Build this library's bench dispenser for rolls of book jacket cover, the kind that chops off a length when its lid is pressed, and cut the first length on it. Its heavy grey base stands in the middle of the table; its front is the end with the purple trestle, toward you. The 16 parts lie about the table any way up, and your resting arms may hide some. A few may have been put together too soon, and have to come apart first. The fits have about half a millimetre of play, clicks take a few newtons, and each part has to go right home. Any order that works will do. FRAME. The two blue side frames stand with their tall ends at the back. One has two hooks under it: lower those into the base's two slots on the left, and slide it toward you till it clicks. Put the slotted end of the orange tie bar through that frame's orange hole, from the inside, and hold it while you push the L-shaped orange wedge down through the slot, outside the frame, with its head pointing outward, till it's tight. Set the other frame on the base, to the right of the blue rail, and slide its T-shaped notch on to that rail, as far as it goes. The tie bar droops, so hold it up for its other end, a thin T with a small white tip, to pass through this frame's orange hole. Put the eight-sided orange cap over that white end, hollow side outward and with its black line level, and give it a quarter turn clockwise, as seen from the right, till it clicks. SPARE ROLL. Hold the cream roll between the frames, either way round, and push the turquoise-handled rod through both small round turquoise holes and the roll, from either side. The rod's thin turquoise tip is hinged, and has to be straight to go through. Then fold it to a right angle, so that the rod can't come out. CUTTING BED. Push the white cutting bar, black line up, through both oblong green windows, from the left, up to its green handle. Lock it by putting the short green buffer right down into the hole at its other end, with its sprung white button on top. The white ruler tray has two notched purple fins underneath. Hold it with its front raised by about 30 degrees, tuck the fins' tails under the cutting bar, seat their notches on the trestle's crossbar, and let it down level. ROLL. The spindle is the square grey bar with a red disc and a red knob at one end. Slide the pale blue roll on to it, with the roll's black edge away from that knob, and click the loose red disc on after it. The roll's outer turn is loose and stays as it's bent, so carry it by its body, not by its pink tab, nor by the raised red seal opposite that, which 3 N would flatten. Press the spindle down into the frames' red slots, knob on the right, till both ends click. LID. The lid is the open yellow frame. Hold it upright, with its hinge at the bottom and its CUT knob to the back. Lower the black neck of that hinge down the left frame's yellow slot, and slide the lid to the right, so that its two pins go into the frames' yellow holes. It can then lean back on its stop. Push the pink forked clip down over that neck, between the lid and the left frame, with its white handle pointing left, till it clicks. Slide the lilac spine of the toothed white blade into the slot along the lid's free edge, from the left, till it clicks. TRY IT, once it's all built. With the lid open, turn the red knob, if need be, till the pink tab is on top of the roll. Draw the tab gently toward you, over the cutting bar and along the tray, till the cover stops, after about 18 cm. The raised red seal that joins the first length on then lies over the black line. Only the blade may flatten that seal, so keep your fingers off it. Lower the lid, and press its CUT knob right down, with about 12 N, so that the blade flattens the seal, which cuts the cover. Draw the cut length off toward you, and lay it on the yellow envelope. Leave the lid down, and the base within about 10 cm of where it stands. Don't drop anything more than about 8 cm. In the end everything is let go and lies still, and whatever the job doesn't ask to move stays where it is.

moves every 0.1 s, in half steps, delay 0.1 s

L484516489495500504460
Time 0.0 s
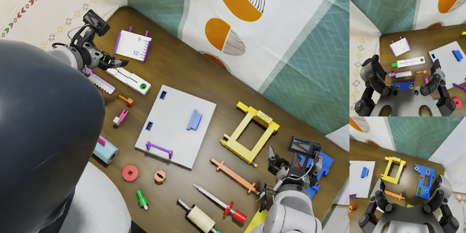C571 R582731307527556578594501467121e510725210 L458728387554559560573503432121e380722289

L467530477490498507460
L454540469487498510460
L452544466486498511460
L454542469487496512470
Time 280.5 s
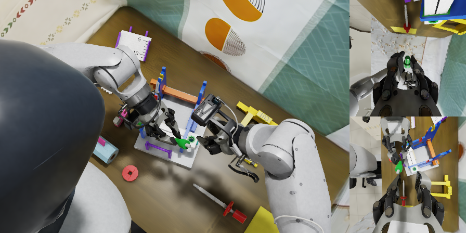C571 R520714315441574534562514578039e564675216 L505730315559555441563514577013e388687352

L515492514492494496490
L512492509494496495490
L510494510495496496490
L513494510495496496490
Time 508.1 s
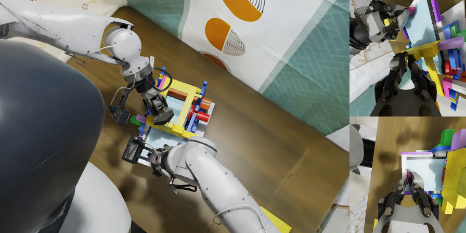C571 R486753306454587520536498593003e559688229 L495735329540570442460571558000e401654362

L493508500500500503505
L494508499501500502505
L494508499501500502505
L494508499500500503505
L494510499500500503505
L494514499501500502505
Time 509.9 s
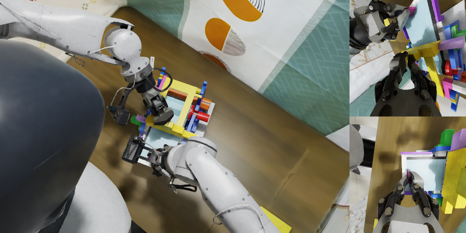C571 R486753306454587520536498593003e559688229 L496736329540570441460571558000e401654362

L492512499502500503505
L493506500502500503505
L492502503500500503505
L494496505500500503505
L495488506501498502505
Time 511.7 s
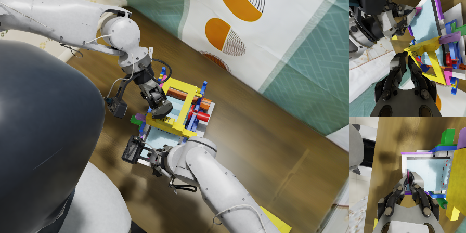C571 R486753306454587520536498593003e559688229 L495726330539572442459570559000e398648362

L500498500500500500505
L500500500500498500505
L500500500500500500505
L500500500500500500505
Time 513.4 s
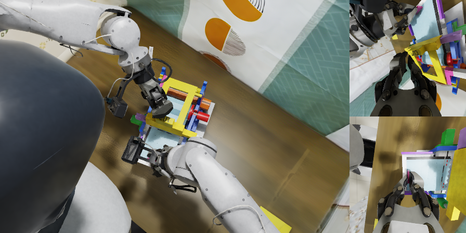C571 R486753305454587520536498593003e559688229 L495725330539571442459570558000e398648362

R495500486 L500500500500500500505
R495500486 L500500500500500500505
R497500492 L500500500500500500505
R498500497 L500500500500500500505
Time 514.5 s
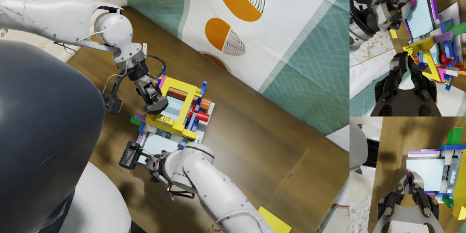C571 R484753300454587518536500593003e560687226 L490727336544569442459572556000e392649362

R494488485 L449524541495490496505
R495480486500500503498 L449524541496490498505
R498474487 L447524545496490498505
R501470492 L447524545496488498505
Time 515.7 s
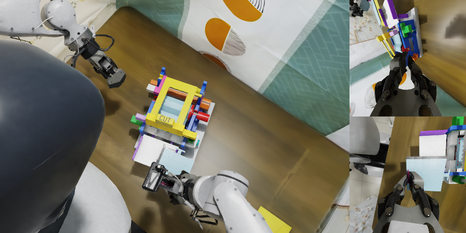C571 R499748285446581522539502592003e561673201 L460738361557566452450575544000e368653357

R555506473504508505498 L458518534502490506505
R569512465501510504498 L447522543503488508505
R546506478500506503498 L465516527501494504505
R547510479501508502498 L474512519501496504505
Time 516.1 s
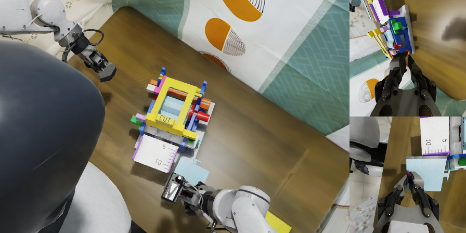C571 R509749280444579525543503590003e559667193 L453741367558569456445572542000e364653355

R552512473501508502498 L474512519501494504505
R567520462497510500498 L468514524502494506505
R542512476498508501498 L478512517502496503505
R542514476497508500498 L490506507501498502505
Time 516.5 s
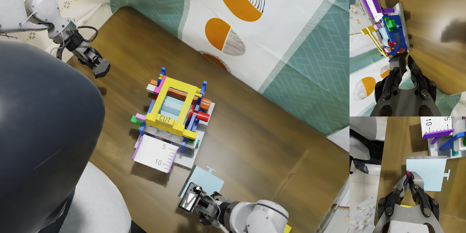C571 R519752274444578528548503588003e557663188 L448743371557571459442570541000e363653355

R550516470499508498498 L496504501500500500505
R561522461498510497498 L497502500500500500505
R539514475499506498498 L497502500498500501505
R539514475498506497498 L497502500498500501505
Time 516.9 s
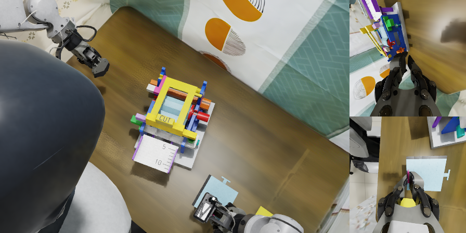C571 R528756268447580529552504585003e556659184 L448743371557571459442571541000e363653355

R549516468498506497498 L497502500500500500505
R560520460496508495498 L499502498500500500505
R539512475498504497498 L499502498500500500505
R538512474499504496498 L500500500500500500505
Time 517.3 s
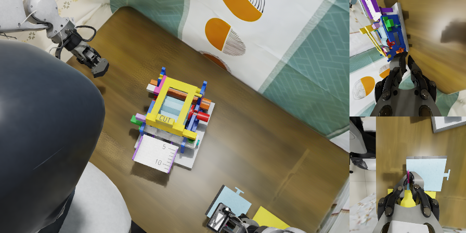C571 R537760261450582529555504583003e555657182 L448743371557571459442571541000e363653355

R547514467499504496498 L500500500500500500505
R560518457497504492498 L500500500500500500505
R541510474 L500500500500500500505
R538508474498504497498 L500500500500500500505
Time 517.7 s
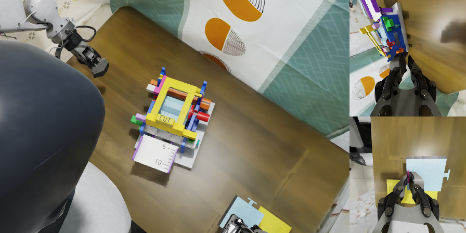C571 R546763254454584529557503582003e554656181 L448743371557571459442570541000e363654355

R547510467499502496498 L500500500500500500505
R559514458498502494498 L500500500500500500505
R541508474 L500500500500500500505
R533510480499502496498e505492506 L500500500500500500505
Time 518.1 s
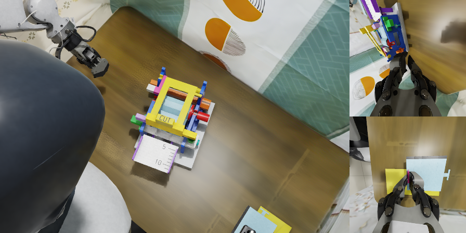C571 R555765247457586528558503582003e553655181 L448743371557571459442570541000e363654355

R530512480e506492508 L500500500500500500505
R529512475498502497498 L500500500500500500505
R526510481 L500500500500500500505
R515502496 L500500500500500500505
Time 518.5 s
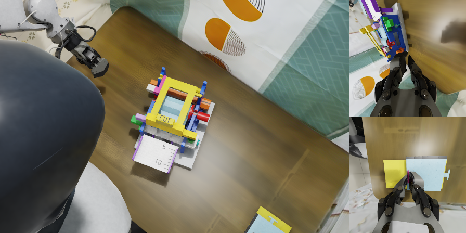C571 R560768242459587527558502581003e554654182 L448743371557571459442570541000e363654355

R508508501 L500500500500500500505
R504512505 L500500500500500500505
R502514503 L500500500500500500505
R502514503 L500500500500500500505
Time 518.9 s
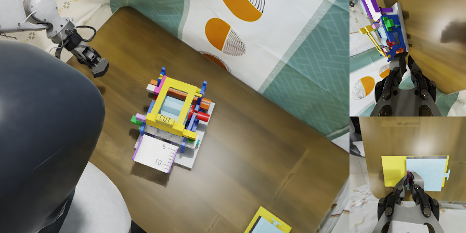C571 R562770241459587527559502581003e554655182 L448743371557571459442570541000e363654355

R501512504 L500500500500500500505
R499512506 L500500500500500500505
R499512506 L500500500500500500505
R499506506 L500500500500500500505
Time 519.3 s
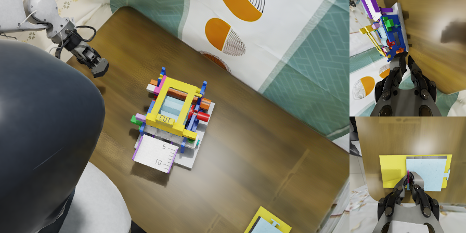C571 R562773241459587527559502581003e555657183 L448743371557571459442570541000e363654355

R499500506 L500500500500500500505
R499498506 L500500500500500500505
R499498506 L500500500500500500505
R499498506 L500500500500500500505
R500498507 L500500500500500500505
R499498506 L500500500500500500505
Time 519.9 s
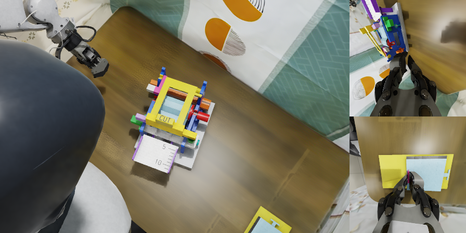C571 R562773241459587528559502581003e555657183 L448743371557571459442570541000e363654355

R501498504 L500500500500500500505
R502498503 L500500500500500500505
L500500500500500500505
L500500500500500500505
L500500500500500500505
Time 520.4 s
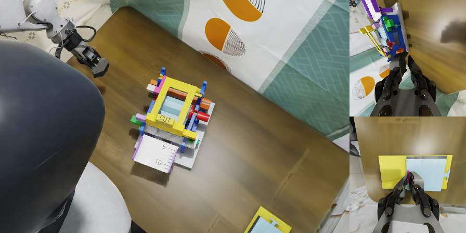C571 R562773242459587528559502581003e555658183 L448743371557571459442570541000e363654355

L500500500500500500505
R499506498497500500498 L500500500500500500505
R498510497 L500500500500500500505
R496512498496500501498 L500500500500500500505
R495512496493500500498 L500500500500500500505
R493512498494500502498 L500500500500500500505
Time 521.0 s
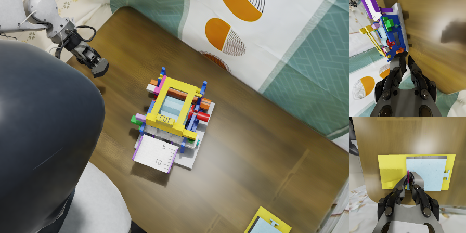C571 R562775241459588525559504581003e555659184 L448743371557571459442570541000e363654355

R494512499496500501498 L500500500500500500505
R494510499 L500500500500500500505
R496510498 L500500500500500500505
R496508498 L500500500500500500505
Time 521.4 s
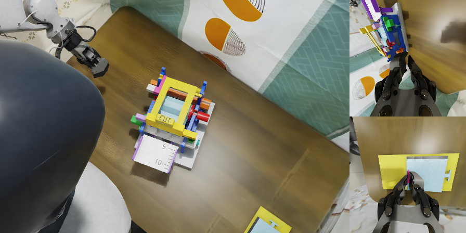C571 R561775241459588524559506580003e556660184 L448743371557571459442570541000e363654355

R496508498 L500500500500500500505
R496508498 L500500500500500500505
R496508498 L500500500500500500505
R496508498 L500500500500500500505
R496508498 L500500500500500500505
R496508498 L500500500500500500505
R496508498 L500500500500500500505
R496508498 L500500500500500500505
R496508498 L500500500500500500505
R496508498 L500500500500500500505
R496508498500498500515 L500500500500500500505
R496508498500498500515 L500500500500500500505
R496506498498500501511 L500500500500500500505
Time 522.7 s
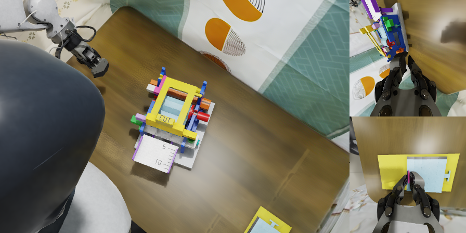C571 R561776241459588524558506581011e556660185 L448743371557571459442570541000e363654355

R498504497 L500500500500500500505
R498502497 L500500500500500500505
L500500500500500500505
L500500500500500500505
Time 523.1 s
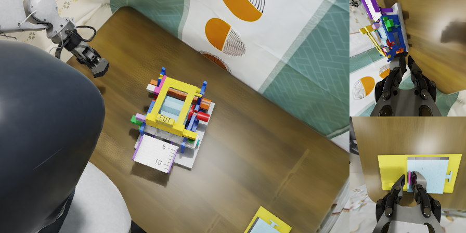C571 R561777241458588523558507581017e556660185 L448743371557571459442570541000e363654355

R500490500 L500500500500500500505
R498480501 L500500500500500500505
R498470507499500496500 L500500500500500500505
R498464514497500492500 L500500500500500500505
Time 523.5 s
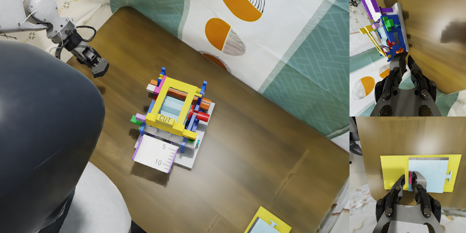C571 R560774240459589522559507581017e555658184 L448743371557571459442570541000e363654355

R494464525491500484500 L500500500500500500505
R492466536487498477500 L500500500500500500505
R485464544486496475500 L500500500500500500505
R487466545485498474500 L500500500500500500505
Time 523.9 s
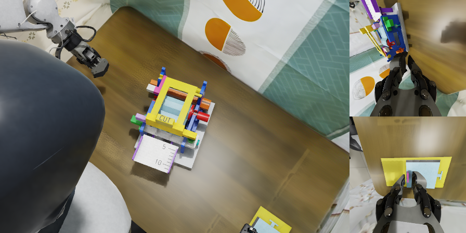C571 R560768245473596512560507580017e555655182 L448743371557571459442570541000e363654355

R487470542487498477500 L500500500500500500505
R486474541491498482500 L500500500500500500505
R491484524497498490500 L500500500500500500505
R494494515 L500500500500500500505
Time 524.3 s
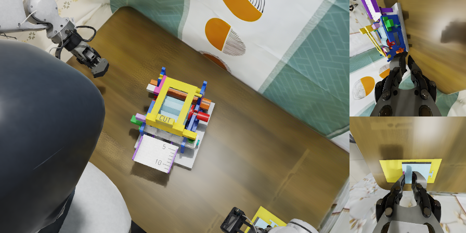C571 R557763251486599505561505579017e555656183 L448743371557571459442570541000e363654355

R501498504 L500500500500500500505
L500500500500500500505
L500500500500500500505
L500500500500500500505
L500500500500500500505
L500500500500500500505
L500500500500500500505
L500500500500500500505
L500500500500500500530
L500500500500500500530
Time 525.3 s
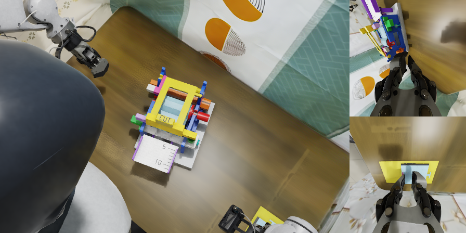C571 R558763252486599505560504580017e555657183 L448744371557571459442570541012e363654355

L500500500500500500518
hold
hold
hold
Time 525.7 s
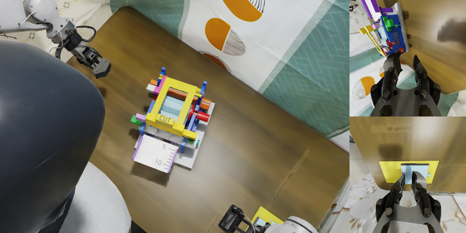C571 R558763252486599505560504580017e555657183 L448744371557571459442570541029e363654355

hold
hold
hold
hold
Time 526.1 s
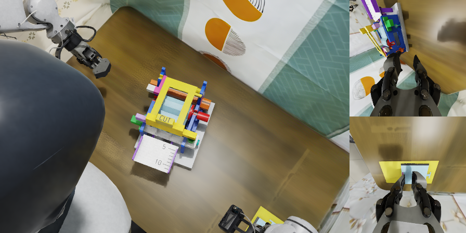C571 R558763252486599505560504580017e555657183 L448744371557571459442570541029e363654355

hold
hold
hold
hold
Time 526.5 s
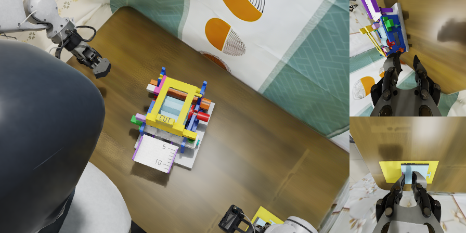C571 R558763252486599505560504580017e555657183 L448744371557571459442570541029e363654355

hold
hold
hold
hold
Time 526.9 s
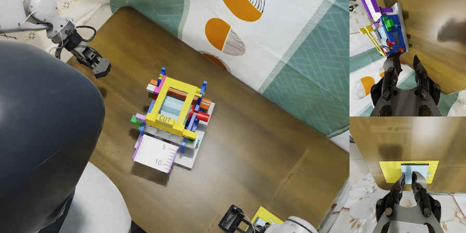C571 R558763252486599505560504580017e555657183 L448744371557571459442570541029e363654355

done
